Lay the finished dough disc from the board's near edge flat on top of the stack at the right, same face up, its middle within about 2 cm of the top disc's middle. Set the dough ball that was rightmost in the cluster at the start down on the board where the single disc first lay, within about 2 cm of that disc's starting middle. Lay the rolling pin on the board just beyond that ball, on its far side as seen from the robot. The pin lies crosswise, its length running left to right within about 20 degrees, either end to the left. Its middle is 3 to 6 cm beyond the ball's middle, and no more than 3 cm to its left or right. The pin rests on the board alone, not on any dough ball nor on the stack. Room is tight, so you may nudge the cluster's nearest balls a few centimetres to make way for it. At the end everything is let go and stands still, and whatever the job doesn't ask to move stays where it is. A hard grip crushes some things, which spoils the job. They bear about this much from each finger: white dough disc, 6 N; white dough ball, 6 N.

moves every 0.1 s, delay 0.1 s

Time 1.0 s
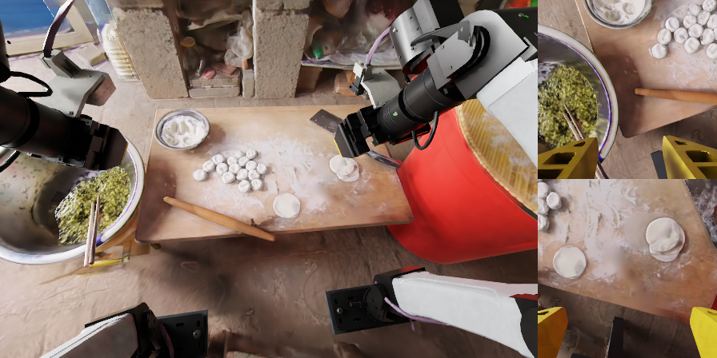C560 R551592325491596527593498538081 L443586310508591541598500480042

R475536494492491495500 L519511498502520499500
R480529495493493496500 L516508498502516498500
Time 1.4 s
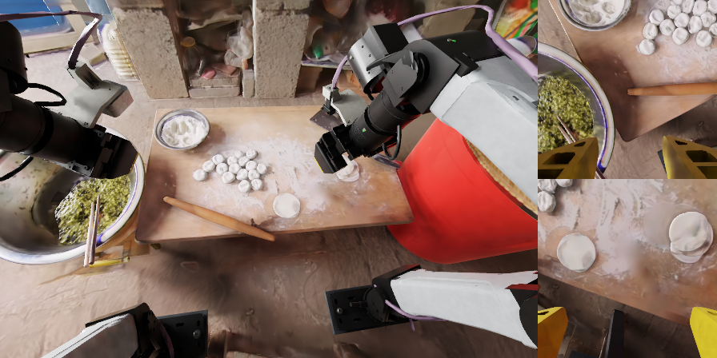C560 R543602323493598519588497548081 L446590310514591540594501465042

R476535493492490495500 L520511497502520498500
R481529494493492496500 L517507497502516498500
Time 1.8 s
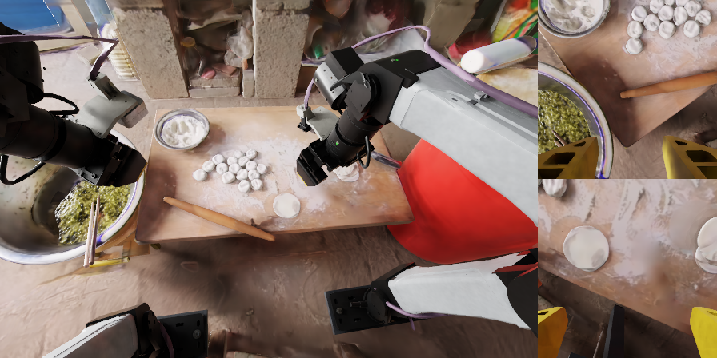C560 R536612322496599511583498556081 L449593309519591538587501452042

R477537492491490495500 L519513497501519498500
R482531492492492496500 L517510497500516497500
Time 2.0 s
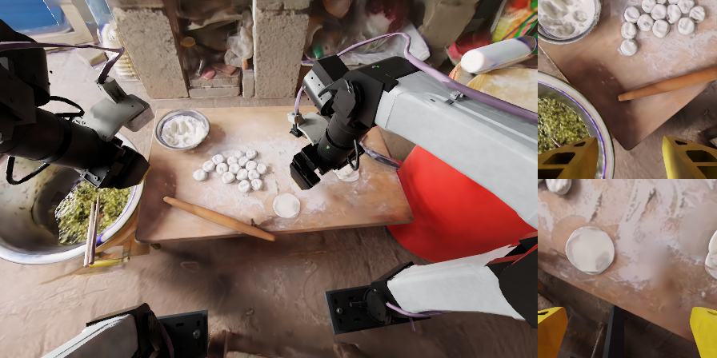C560 R533617321497600508580498560081 L451595309522590537584502445042

R484531493493493497500 L517510497500516497500
R483532493494494498500 L518512497500517497500
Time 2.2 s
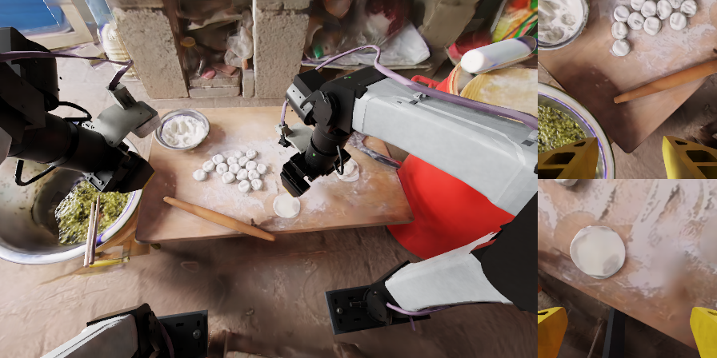C560 R530622320499600503577499564081 L452596309524591535580503439042

R479538491494493497500 L519516496499519497500
R484532491494494497500 L516513497499516497500
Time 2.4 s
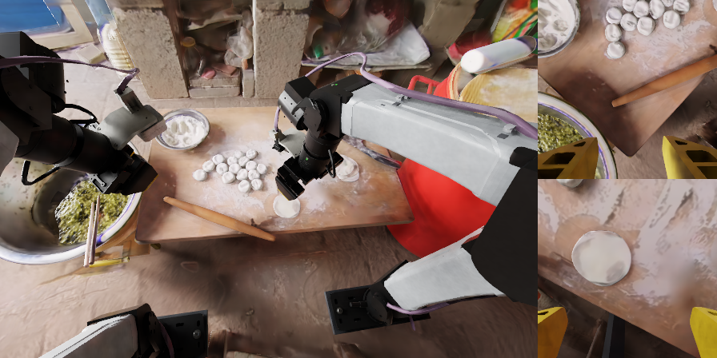C560 R527627320500600501575499566081 L454598308526591533575503434042

R485532493497497499500 L518515497499519497500
R487534494 L522518496500523496500
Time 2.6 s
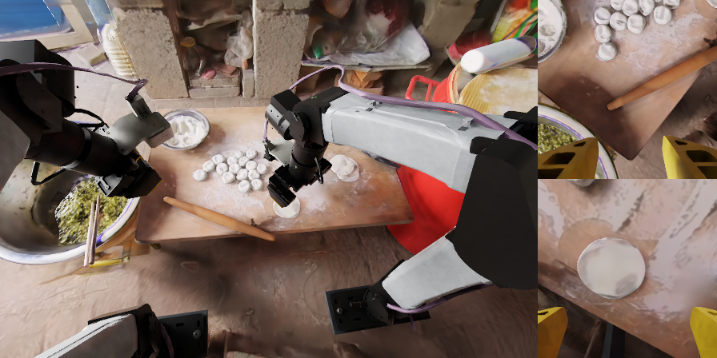C560 R524632319502600500572499569081 L455600308528591531570503428042

R490529493 L520516495499520496500
R493519495 L521518495499521496500
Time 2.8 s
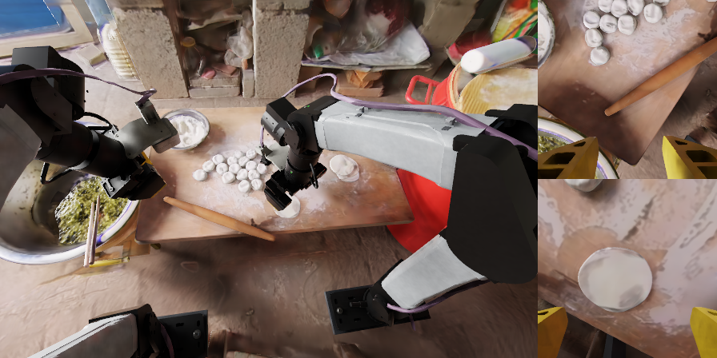C560 R522637319502600500572499570081 L457603308531591528562503422042

R496507498 L522518496499524497500
R498502497 L526523494499528497500
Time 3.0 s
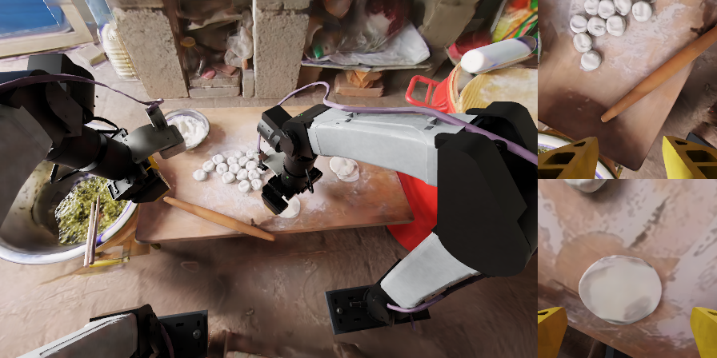C560 R521640319501600500572499569081 L459606308533591525555503417042

R500502495 L526525493498529496500
R501502494497500499500 L525525492499530496500
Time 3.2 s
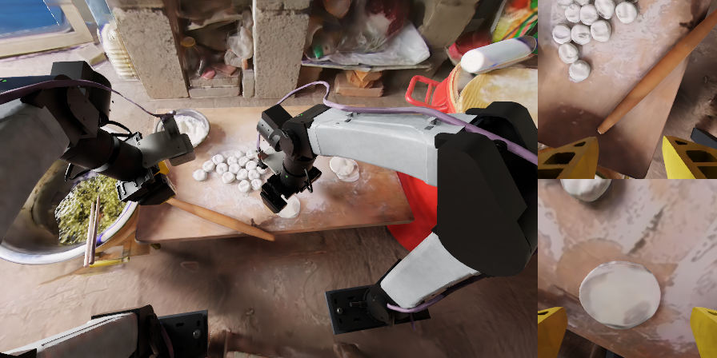C560 R521640319501600501572499569081 L462610307535591520543503410042

R501502494497500498500 L525525493499530496500
R501502494497500498500 L525525492499530496500
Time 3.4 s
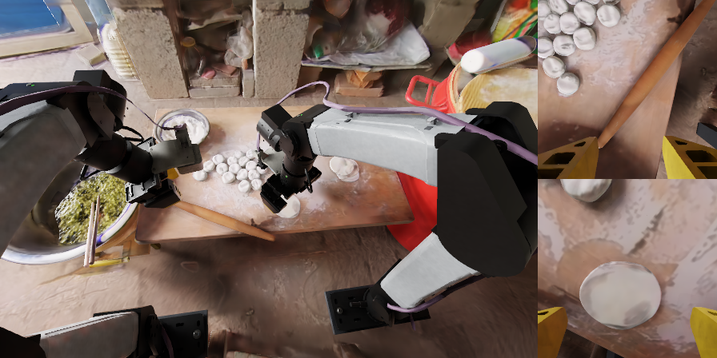C560 R521640319501600501572499569081 L464613307537592515534502406042

R502502495497500499500 L525525492498530496500
R501500497 L523525491498530496500
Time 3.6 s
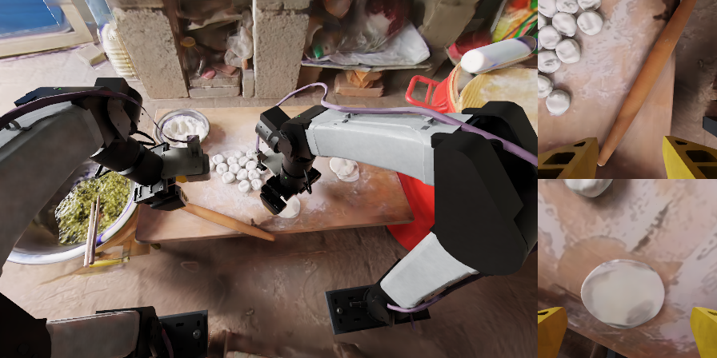C560 R521640319501600500572499569081 L467617307538592510519502402042

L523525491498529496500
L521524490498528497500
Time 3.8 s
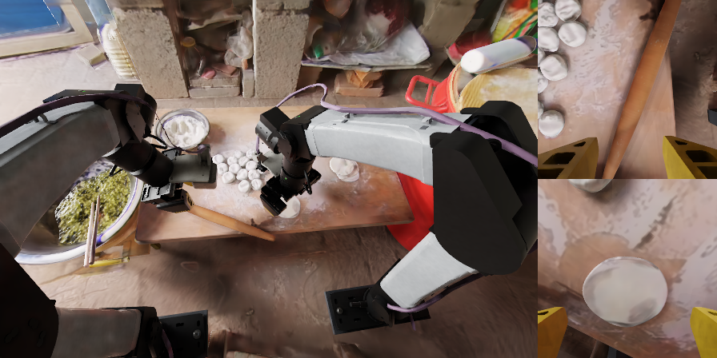C560 R521641318502600498572500569081 L470622306539592502501502400042

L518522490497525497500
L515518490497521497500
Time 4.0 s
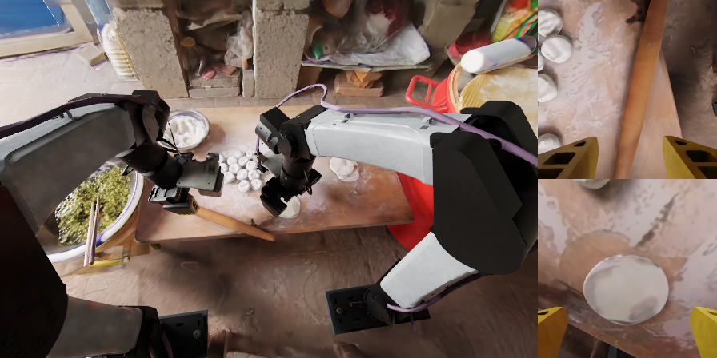C560 R521641317502600498572500569081 L472626306539592497488502401042

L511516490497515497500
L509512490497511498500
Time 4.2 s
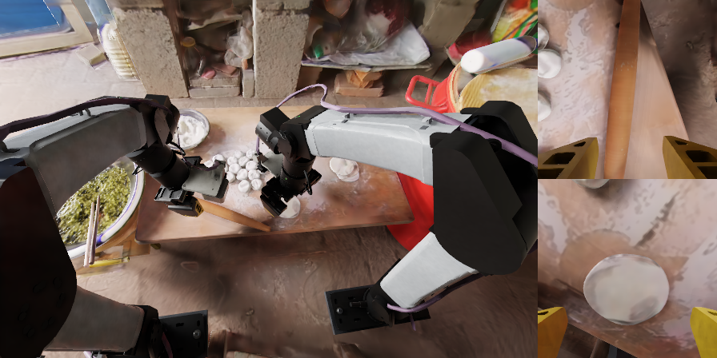C560 R521641317502600498572500569081 L474629306539592493478502402042

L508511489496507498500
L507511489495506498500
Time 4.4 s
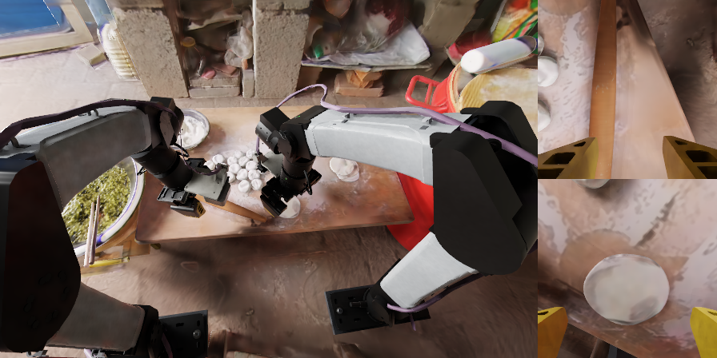C560 R521641317502600498572500569081 L475631306539592492473503404042

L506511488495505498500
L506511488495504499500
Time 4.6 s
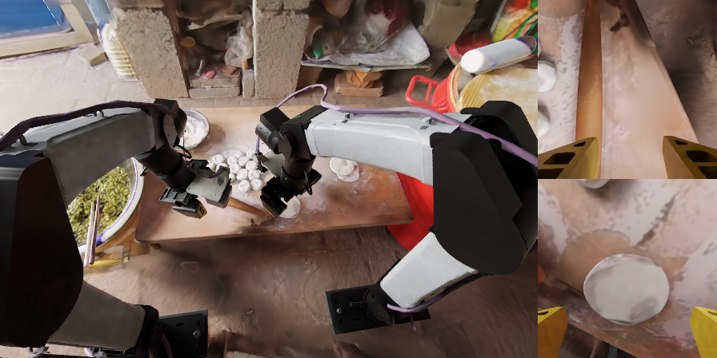C560 R521641317502600498572500569081 L475632306539592492471503404042

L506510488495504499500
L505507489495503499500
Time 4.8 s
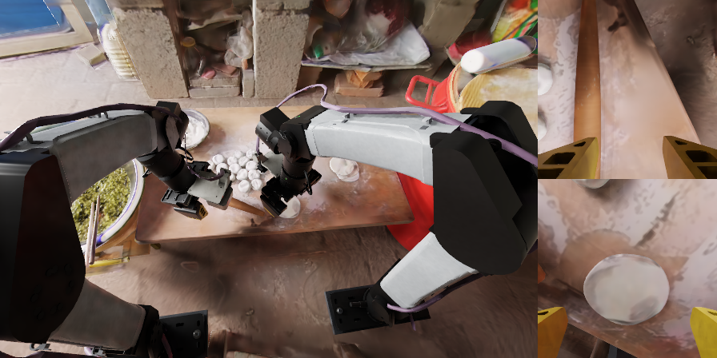C560 R521641317502600498572500569081 L476633306539592491470504405042

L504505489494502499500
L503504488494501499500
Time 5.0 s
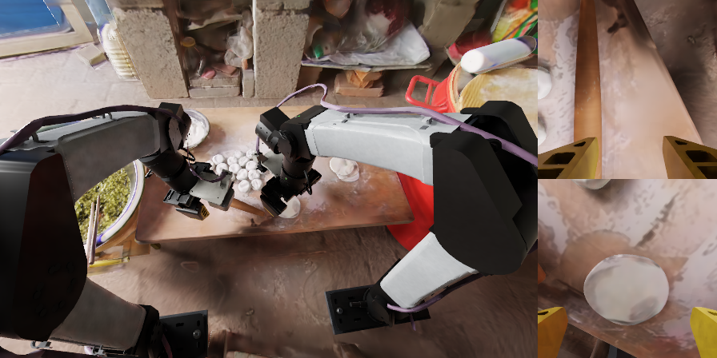C560 R521640317502600498572500569081 L476634306539592491469504405042

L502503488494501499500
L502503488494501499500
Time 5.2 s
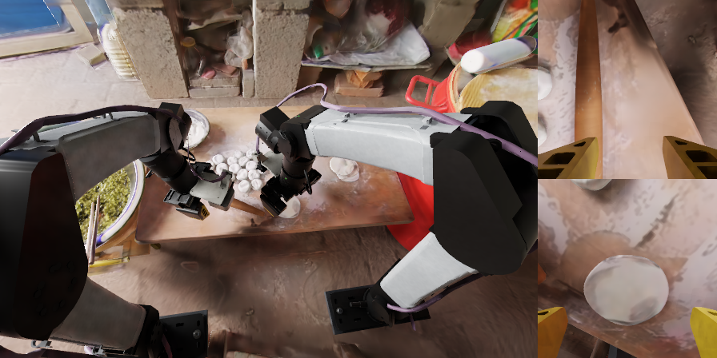C560 R521640317502600498572500569081 L476634306539592491469504405042

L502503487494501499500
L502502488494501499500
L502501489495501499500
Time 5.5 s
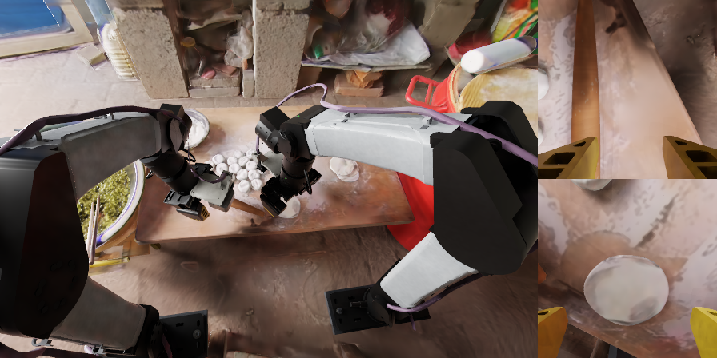C560 R521640317502600498572500569081 L477635305539592490468503405042

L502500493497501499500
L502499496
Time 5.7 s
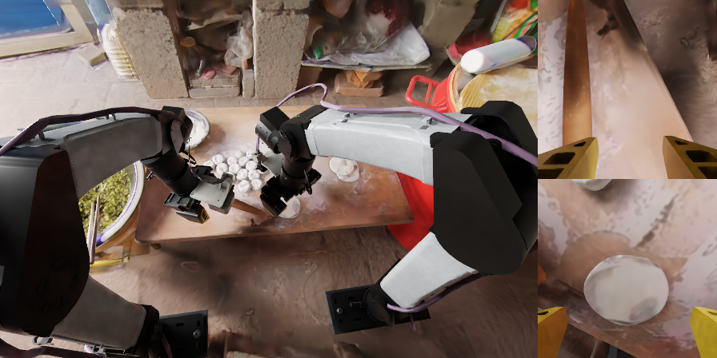C560 R521640317502600498572500569081 L477635304539591487468501405042

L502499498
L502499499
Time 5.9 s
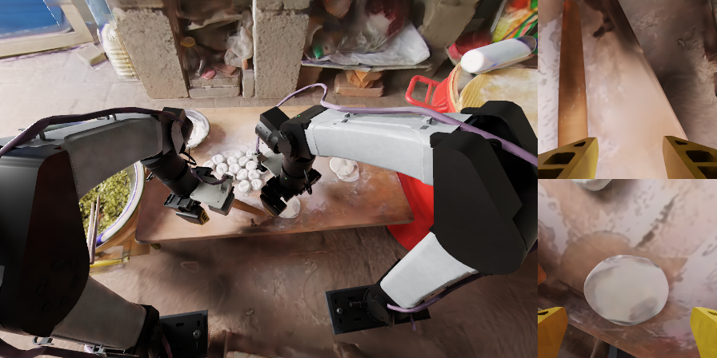C560 R521640317502600498572500569081 L477635303539591486467500405042

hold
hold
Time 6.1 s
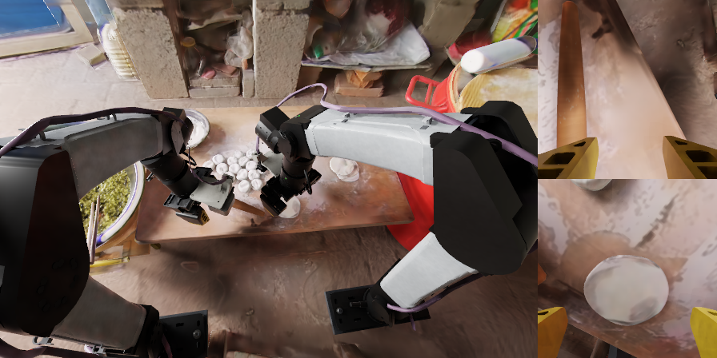C560 R521640317502600498572500569081 L477635303539591486467499405042

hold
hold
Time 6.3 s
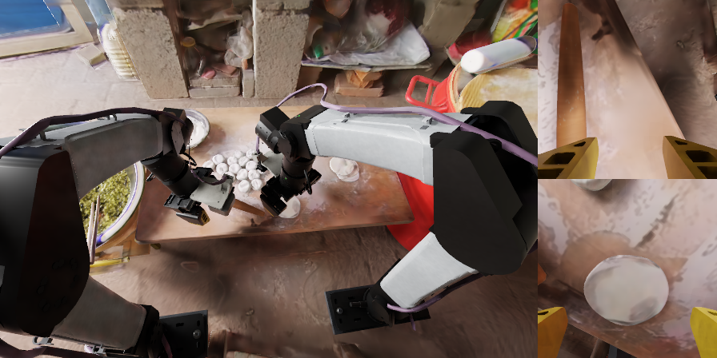C560 R521640317502600498572500569081 L477635303539591486467499405042

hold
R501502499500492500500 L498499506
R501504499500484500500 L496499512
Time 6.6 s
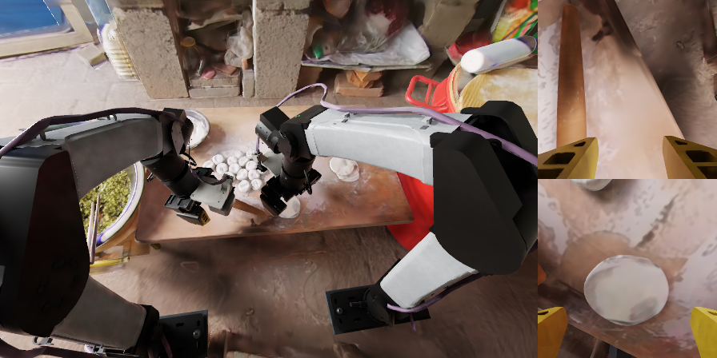C560 R521640317502600498572500569081 L477635303539591486467499406042

R501506498500477500500 L492498523
R501508497500473500500 L489497532501501500500
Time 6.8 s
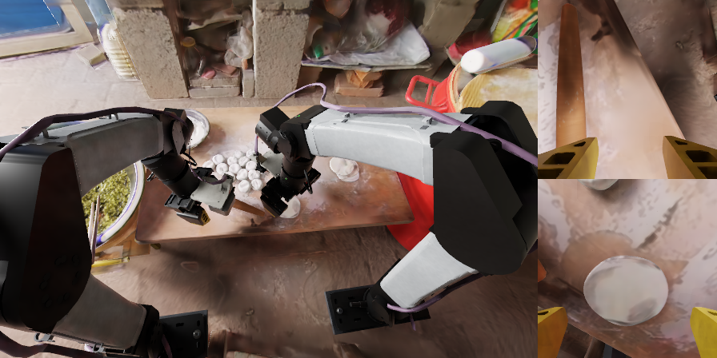C560 R520640318502600498567500574081 L477635304539591485467499406042

R502510496500472499500 L485499540
R503512495499473499500 L484502538
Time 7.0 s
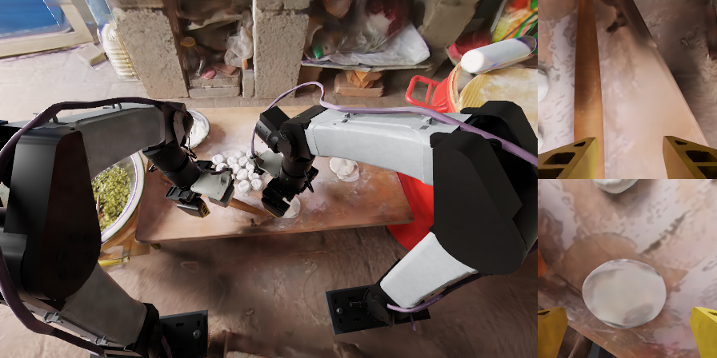C560 R520640318501600499561500580081 L476635307540591485466499406042

R504511495499478498500 L486503529
R504511495499481498500 L491509517
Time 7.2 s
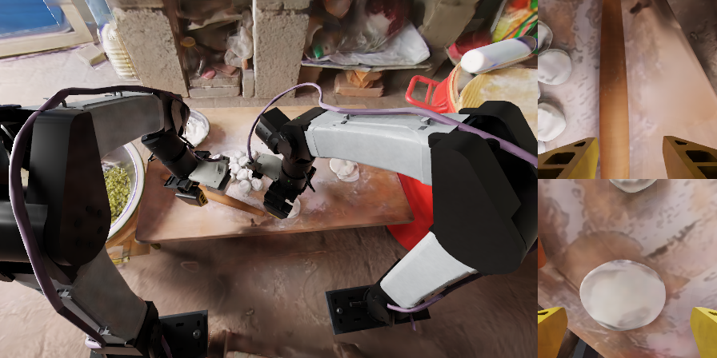C560 R520641318501600500548500588081 L474636315540590485466500406042

R504511494499484498500 L494513509
R504511494499485498500 L496516506
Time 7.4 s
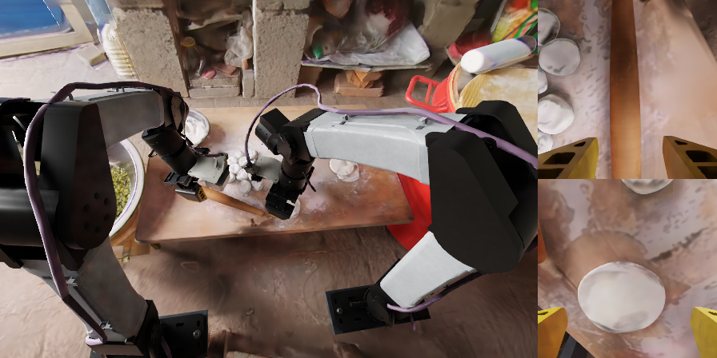C560 R520642318501600500541500591081 L473637317540590485466499406042

R504510494499487498500 L496517507
R504509494499490498500 L496514506
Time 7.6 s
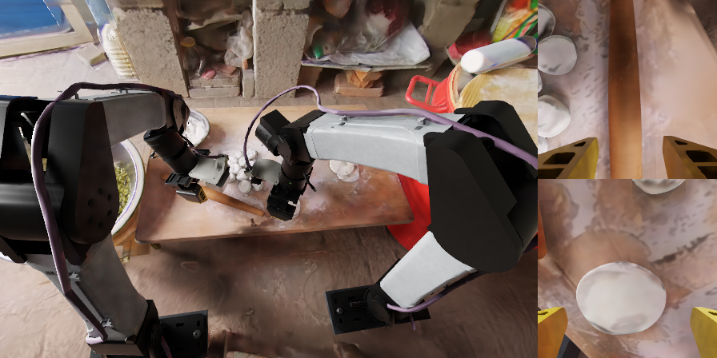C560 R520643318501600500536499593081 L473639317540590484466498406042

R504511494499493498500 L496513506
R504513494498495498500 L496512506
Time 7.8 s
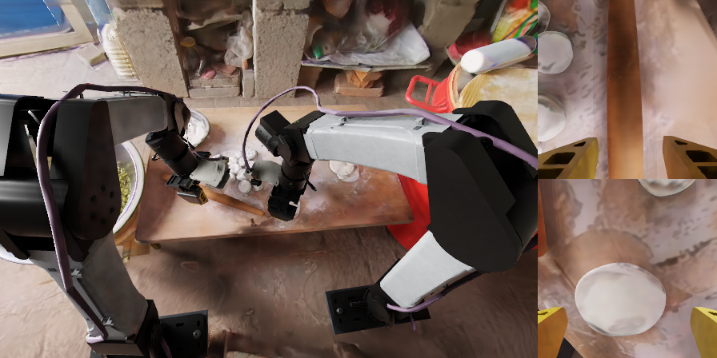C560 R520643318501600500532499595081 L473641317540590484466498406042

R504515494498496498500 L497512505
R504516494499497498500 L497513504
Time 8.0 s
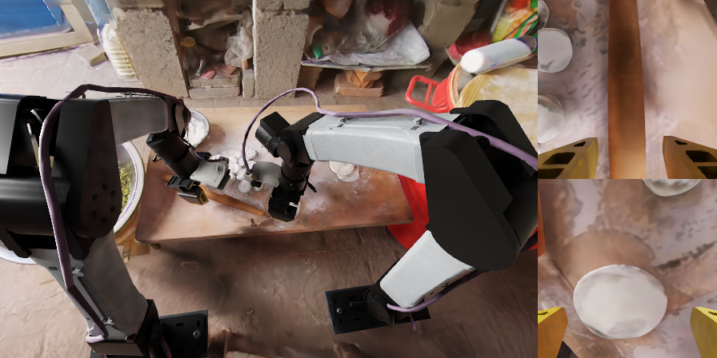C560 R520644318501600500531499595081 L473642318540590484466499406042

R504515494 L497512504
R503512494 L497509504
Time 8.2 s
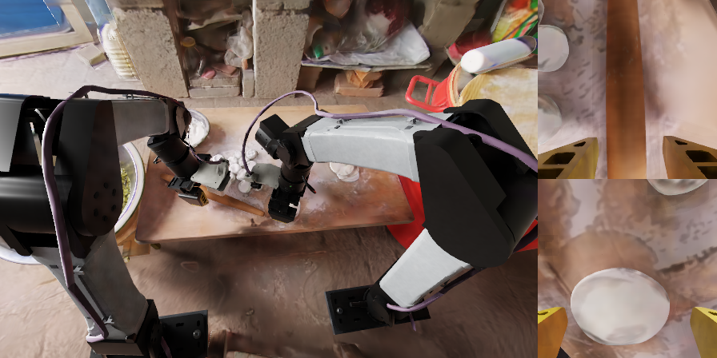C560 R520646318502600500530500595081 L473644317540590484466499406042

R503509495 L497507505
R503507495 L497505505
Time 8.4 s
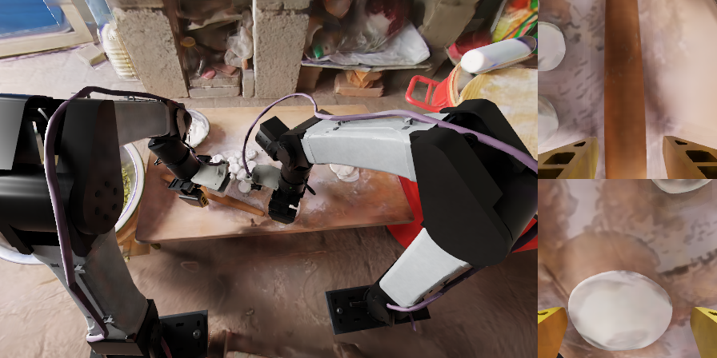C560 R520647318501600500530499595081 L473645317540590484466499406042

R504507494498498498500 L497504504
R504506494498498498500 L497504504
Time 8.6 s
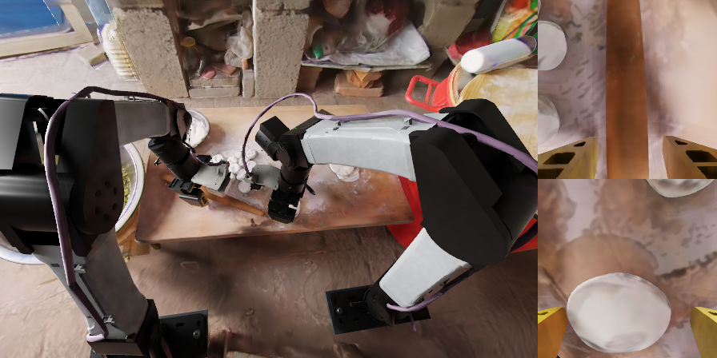C560 R520647318501600501530499595081 L473645318540590485466499406042

R504506494498498498500 L497504503
R504505494 L497503503
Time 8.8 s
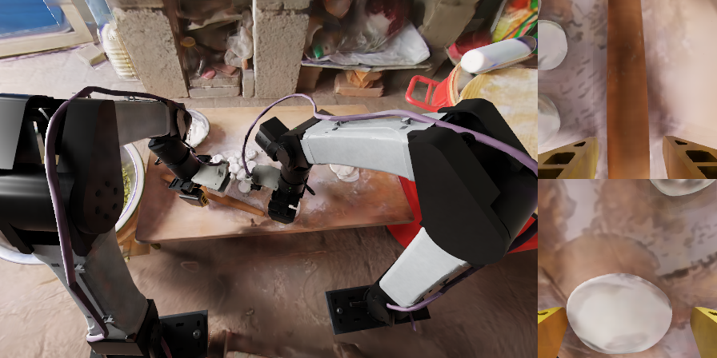C560 R520647318501600500530499595081 L473645318540590485466500406042

R502503496 L497502502
R501502498 L497501501
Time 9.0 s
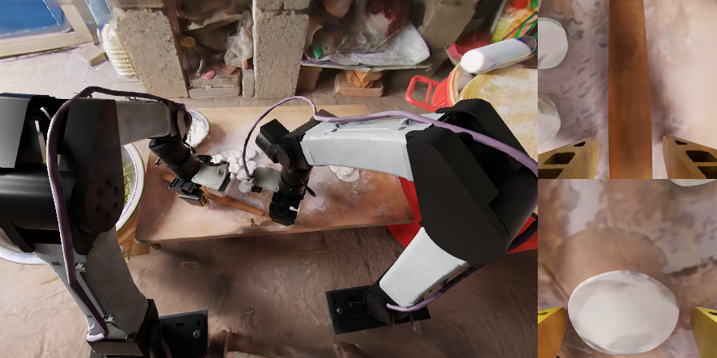C560 R520648317502600499529500596081 L473646318540590485466500406042

L497501501
L498501501
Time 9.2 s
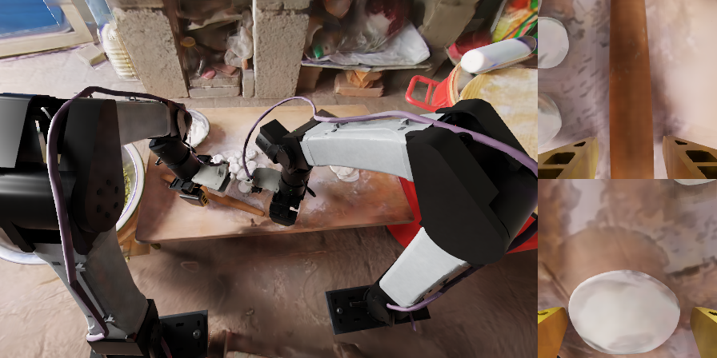C560 R520648317502600499529500596081 L473646318540590485466500406042

R501501499 L498500500
L498500500
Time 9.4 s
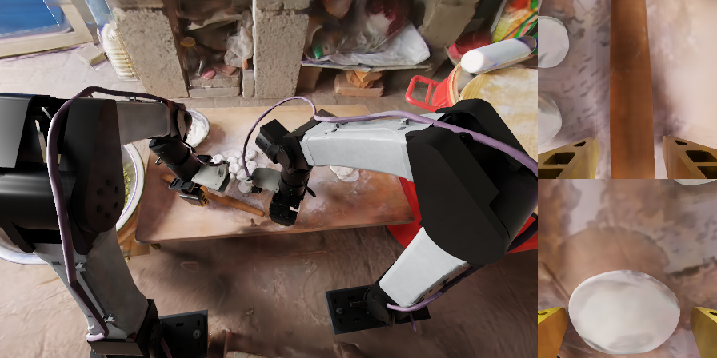C560 R520648317502600499529500596081 L473646318540590485466500406042

R501501499
R501501499
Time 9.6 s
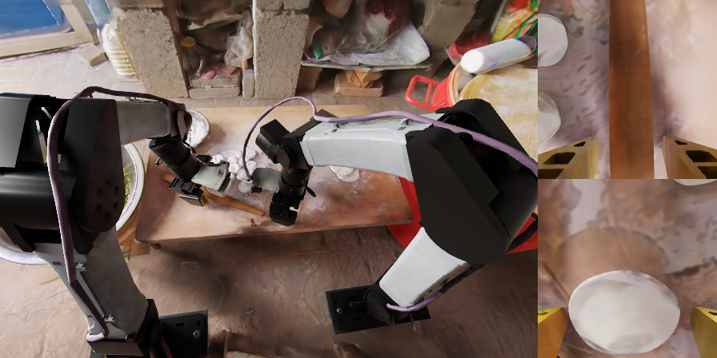C560 R520648317502600499529500596081 L473646318540591485466500406042

R501501499
R501501499
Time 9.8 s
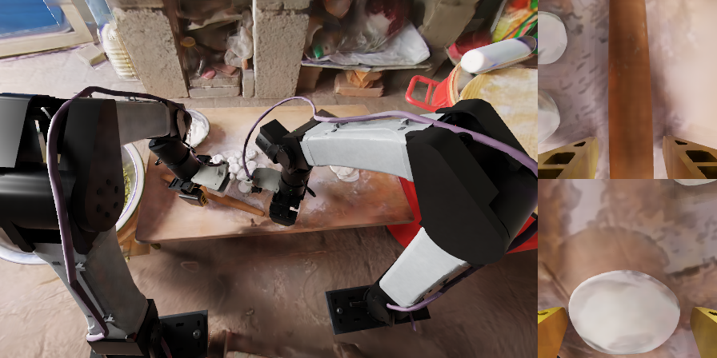C560 R520648317502600499529500596081 L473646318539591485466500406042

R501501499
R500501498500500499486 L500499500500501500474
R500501497500500500486 L500500500500501500474
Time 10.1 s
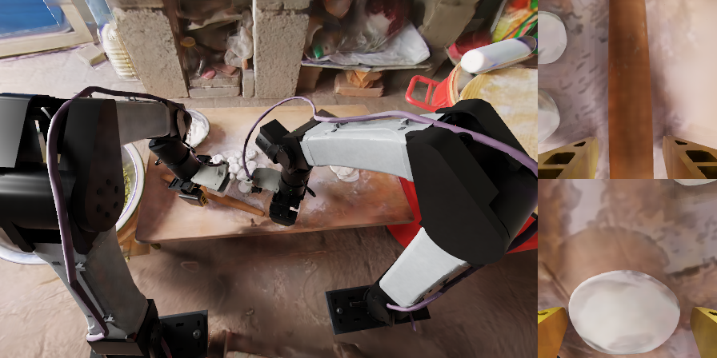C560 R520648317502600499529500596081 L473646318539591485466500406042

R500501498500500500492 L500499500500501500486
L500499500500500500493
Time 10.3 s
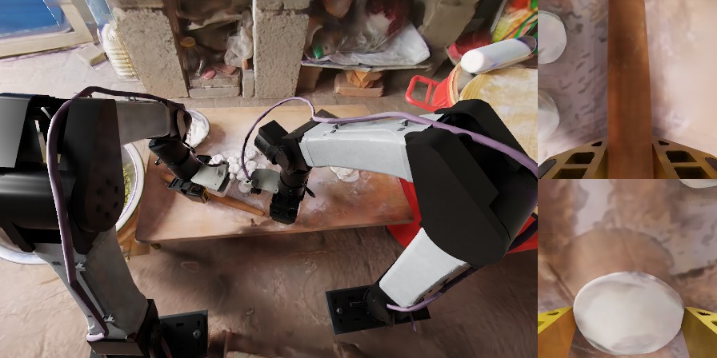C560 R520648316502600499528500596068 L473646318539591485466500406023

L500499500500500500493
L500499500500500500493
R501495499 L500494500
R501490499 L500488500
R501480499 L500479500
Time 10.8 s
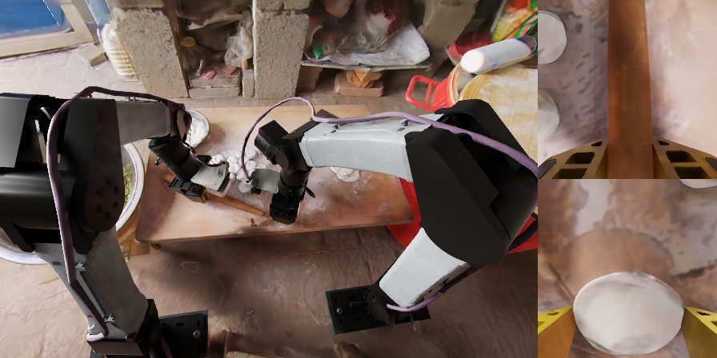C560 R520648316502600499528500596068 L473646318539591485466500406023

R501471500 L501470501
R500471500 L501473502
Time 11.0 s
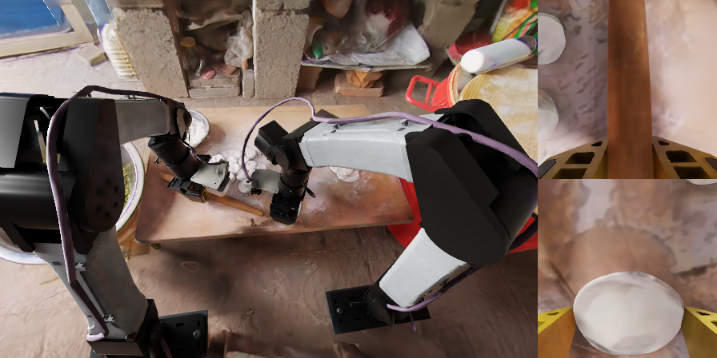C560 R521648315504600498528501596068 L473645318539591484466498406023

R497474504502501502500 L501478501
R497481504503501502500 L501484500
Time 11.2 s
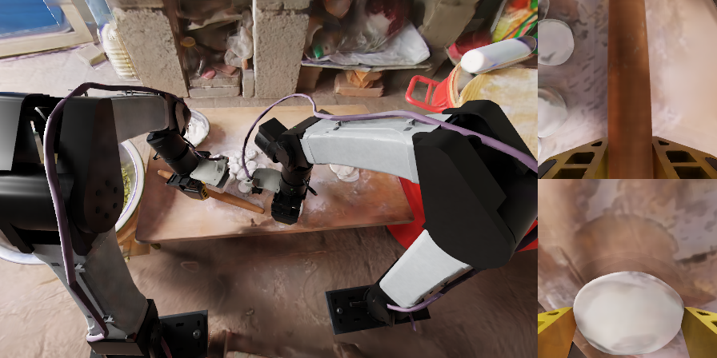C560 R521646315504600497528502596068 L473643319539591484466498406023

R497485504 L501487500
R497485505503501502500 L501487501
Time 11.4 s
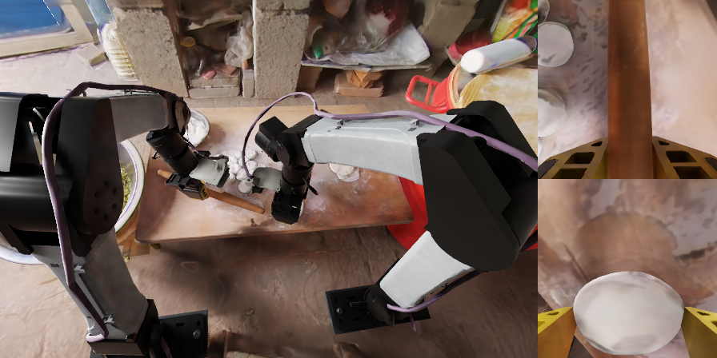C560 R521645315505600497528502596068 L473642318539591483466497406023

R496485506503501502500 L501489502
R496487506503501502500 L501492502
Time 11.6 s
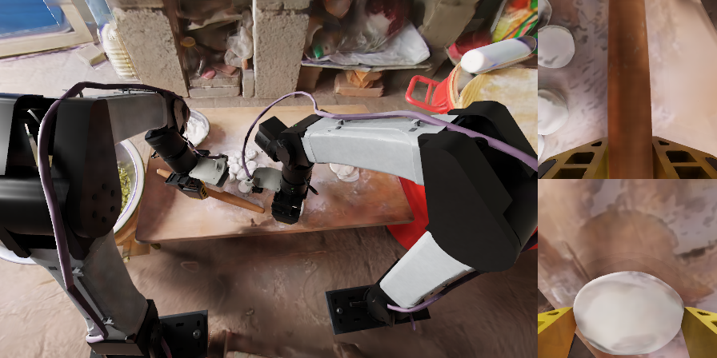C560 R521644315505600497528502596068 L473640318539591484466498406023

R497491504 L501497502
R500497501
